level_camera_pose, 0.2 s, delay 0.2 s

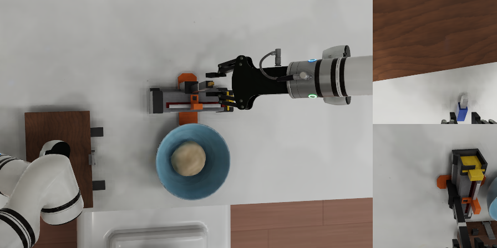R 208 693 63, -71 71 -1, 2 2 -100, 27. L -251 825 -61, -64 76 12, -18 0 -98, 27. Camera 854, 22 98 -1, 98 -22 0
R552673266429571499502502400027 L437706235436576512482500402027

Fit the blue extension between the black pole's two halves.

R550675266429570499502501400027 L435709235436576511482500402026
